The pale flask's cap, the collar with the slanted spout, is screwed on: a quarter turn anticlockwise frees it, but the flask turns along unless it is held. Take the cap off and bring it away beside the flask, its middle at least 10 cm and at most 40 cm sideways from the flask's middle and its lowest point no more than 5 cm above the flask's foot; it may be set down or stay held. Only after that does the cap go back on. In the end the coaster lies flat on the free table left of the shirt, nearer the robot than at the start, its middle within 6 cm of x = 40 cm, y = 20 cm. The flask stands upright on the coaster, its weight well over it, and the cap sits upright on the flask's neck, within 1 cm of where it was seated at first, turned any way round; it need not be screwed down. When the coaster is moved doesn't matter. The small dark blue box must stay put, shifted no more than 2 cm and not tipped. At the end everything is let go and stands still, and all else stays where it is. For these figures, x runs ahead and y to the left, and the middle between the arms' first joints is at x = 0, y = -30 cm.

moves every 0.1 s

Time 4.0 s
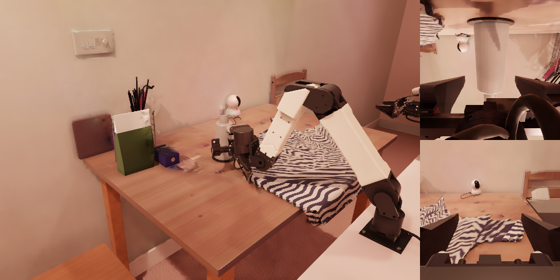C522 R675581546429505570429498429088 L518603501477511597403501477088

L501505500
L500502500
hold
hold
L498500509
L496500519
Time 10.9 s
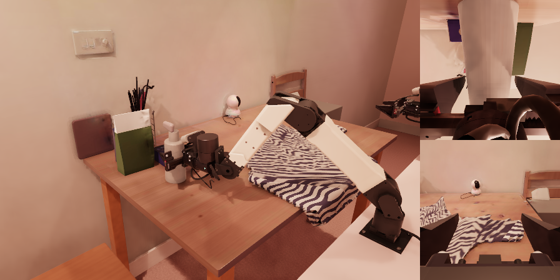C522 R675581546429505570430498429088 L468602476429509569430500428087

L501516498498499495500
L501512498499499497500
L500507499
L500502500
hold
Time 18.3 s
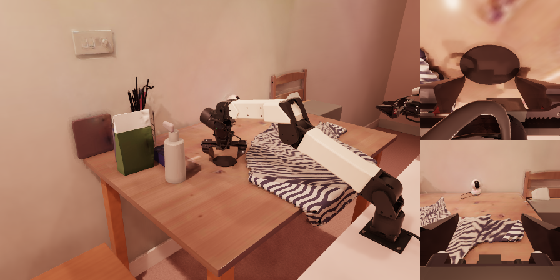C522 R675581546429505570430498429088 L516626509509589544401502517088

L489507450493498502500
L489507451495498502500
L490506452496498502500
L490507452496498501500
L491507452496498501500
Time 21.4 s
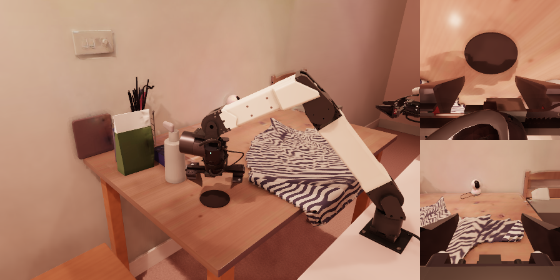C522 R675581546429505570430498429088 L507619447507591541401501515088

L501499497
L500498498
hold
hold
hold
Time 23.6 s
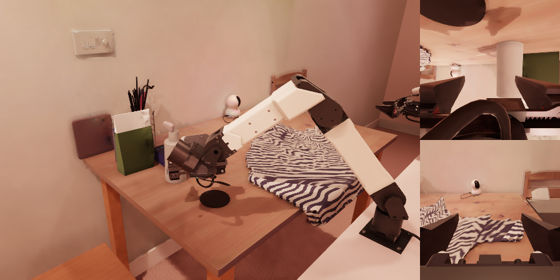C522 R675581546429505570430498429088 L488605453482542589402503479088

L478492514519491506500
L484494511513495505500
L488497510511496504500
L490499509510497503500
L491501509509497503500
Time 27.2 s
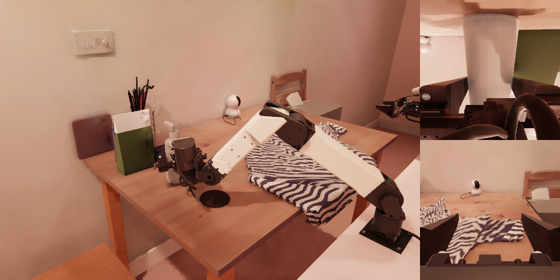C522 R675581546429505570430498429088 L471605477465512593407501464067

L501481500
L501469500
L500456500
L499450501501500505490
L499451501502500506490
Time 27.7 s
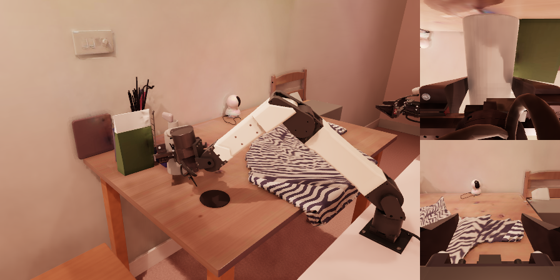C522 R675581546429505570430498429088 L471596477465515593407506464067

L499467501502500505490
L499479501501500505490
L499485500501500504490
L498484500501500505490
L498483500501500506490
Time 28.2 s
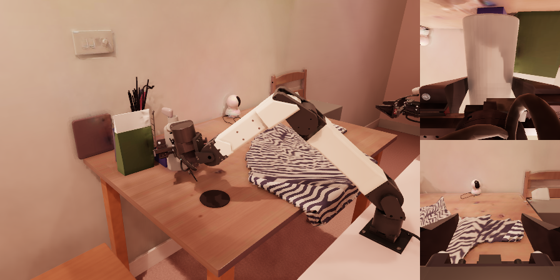C522 R675581546429505570430498429088 L472593477465515593407507464067

L498483501501500506490
L498485500501500505490
L499489500501500504490
L500495500
hold
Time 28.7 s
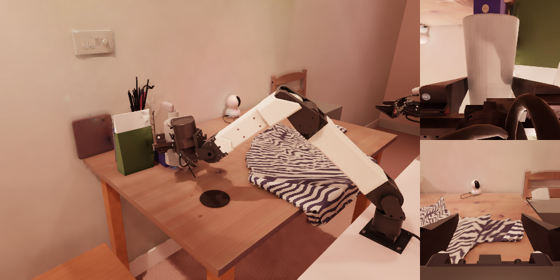C522 R675581546429505570430498429088 L471589477465512593407502464067

hold
hold
R494496499500498499500 L511497504500501500490
R488492498501497498500 L522494507500502500490
R485488497502496499500 L531490511500503500490
R486486498502497500500 L535488514501503501490
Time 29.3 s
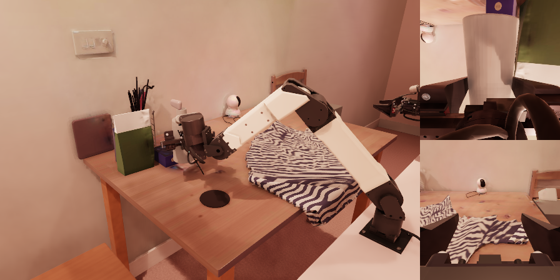C522 R670579544426507566433499425088 L479587479467513593406503466067

R488488499501497500500 L533489513501503501490
R486487499500497500500 L533489512500503500490
R484487498500496500500 L532489510
R482486497501496501500 L534489512500502500490
R489490498 L522494508
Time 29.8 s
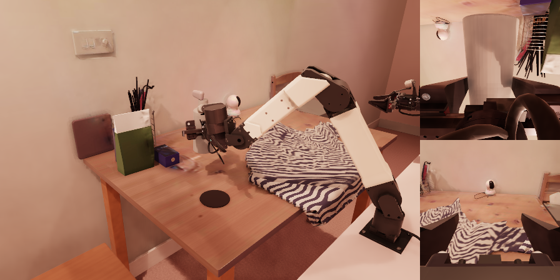C522 R663575543421508561439499421088 L496581485471512595404501471067

R488489498500497500494 L523495508500502500490
R484488497500496500494 L528495508500502499490
R480488495500494500500 L535492512
R487492497500496500500 L525493510
R487490496500496500500 L523495509501502500490
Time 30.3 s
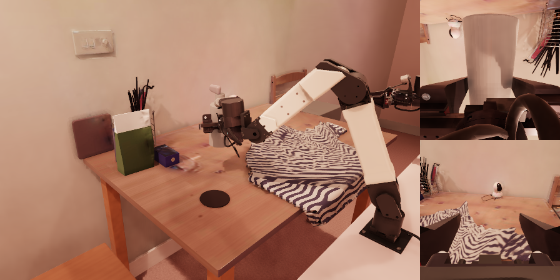C522 R657571541418509556444500417082 L509578490475512596403501474067

R483490494500495499500 L527498507
R479489493500494499500 L535497511500502499490
R486492496500496500500 L525496510
R486493495500496500500 L524497509501502500490
R483492492500494499500 L527500508500501500490
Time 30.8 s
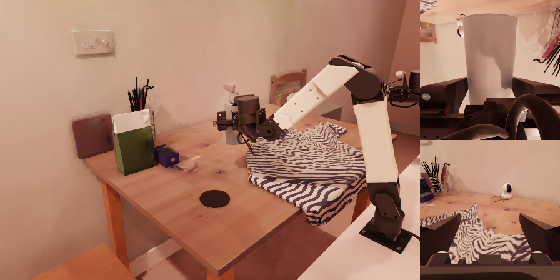C522 R649567538414510549450500413082 L521577493477512597403501477067

R479491491500493499500 L536500512500503499490
R486493494500495500500 L525498510
R486495493500495500493 L523499508501501500490
R483493491500494499493 L526500508500500500490
R479492489500492499500 L536500512500502500490
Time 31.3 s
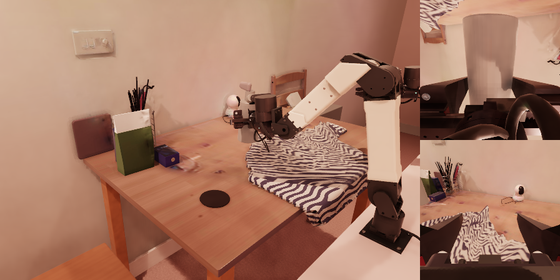C522 R642564534410512541459499409076 L536577498481513597402501481067

R486495492500495499500 L525498509
R486497491500495499500 L523499508501501500490
R483495490500494499500 L525500508501500500490
R479495489500493499500 L536499512501503500490
R486496492500495500500 L525498509
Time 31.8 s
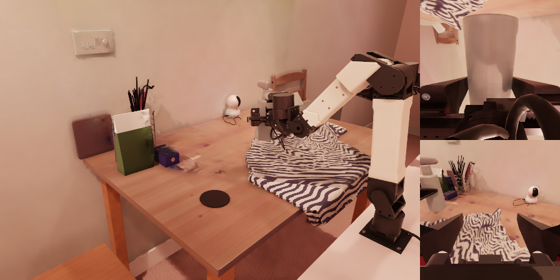C522 R634563530406514533467499406076 L551577503487513598401501487067

R486496492500495499495 L522498508501501500490
R483494490500493499495 L525499508500500500490
R479495487500492499500 L535499511
R486498490500494499500 L524499508
R486497491500495499500 L522500508501501499490
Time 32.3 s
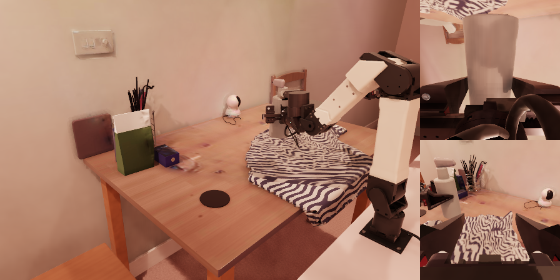C522 R627561526404515524476499403071 L564576507490513599401501490067

R483495490500494499500 L524500509501500499490
R480496487500492498500 L535499512501502500490
R487499491500494498500 L525497508
R488499492500495498500 L522497507501501500490
R485498490500494498500 L524498509
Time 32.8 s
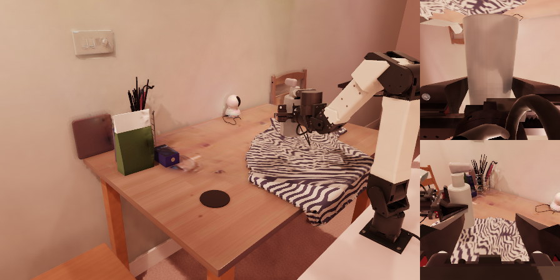C522 R620559521403517515484499401071 L577577511493513599400500492067

R481497488500493499500 L534499512501501499490
R487499491500495499500 L524499508
R489499493500496499494 L520498507501501500490
R489498494500496499494 L518499507
R489499493500496499500 L523499508501501500490
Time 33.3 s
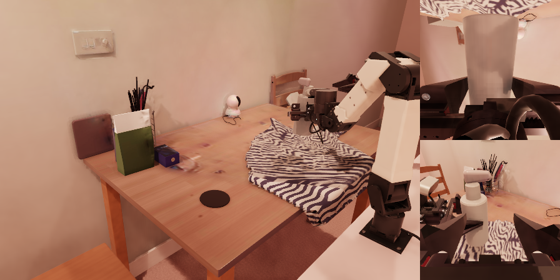C522 R614557518402518508492499400066 L590577515497514599400500497067

R491500494500496499500 L520498508
R494500495500497499500 L511497506
R494500496500497499500 L508496505
R494500496 L507497504501499500490
R494500496501498499500 L507497504
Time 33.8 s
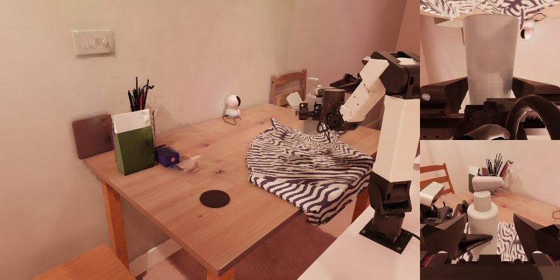C522 R612557516402519504495499400066 L597577517498513599400500498067

R495500497501498499500 L506497504
R495500497 L506499504501500499490
R495501497500498499500 L506499504
R494501497 L506499503
R496501498500498499500 L504497503
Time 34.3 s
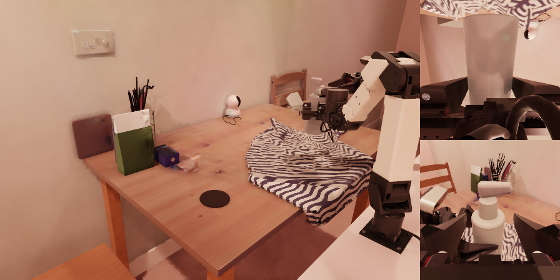C522 R610556515402519502497499400066 L600577519500514599400500500067

R498501499 L500497502
L498496501
L498496501
L498497501
L498497501
L499497501
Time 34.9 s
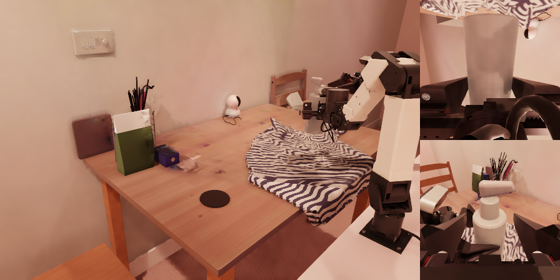C522 R609557514402520501499499400066 L600577519499513599400501499067

L499498501
hold
hold
hold
R491503500
R483505499
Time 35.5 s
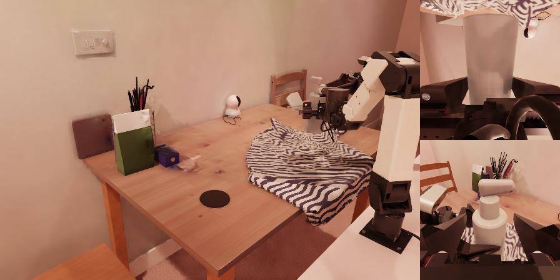C522 R607558514402521501499499400066 L600576519499513599400501499067

R487504499
R488500500
R487498501
R486499500
R491501500
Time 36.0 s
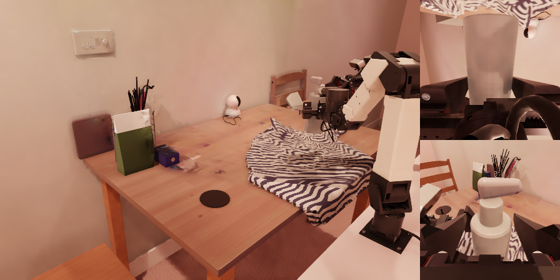C522 R601560514402521500500499400066 L600576519499513599400501499067

R493498501
R493498501
R492499500
R492499500
R492499501
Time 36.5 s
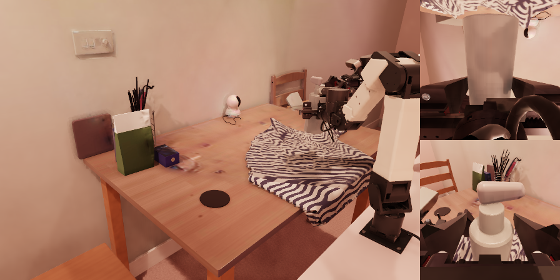C522 R598560514402521500500499400066 L600576519499513599400501499067

R494499501
R497499500500501501460
R499499500500501501460
R499499500500501501460
R499499500500500501466
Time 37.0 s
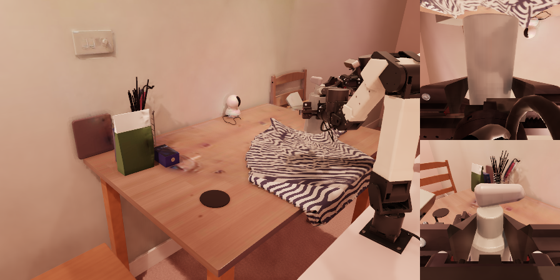C522 R597559514402520501499500400034 L600576519499512599400501498067

R500499500500500500467
R500500500500500500467
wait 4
R500500499500492500490 L502500500500508500490
R500500498500484500490 L503500500500516500490
R500500497500479500490 L505500499500522500490
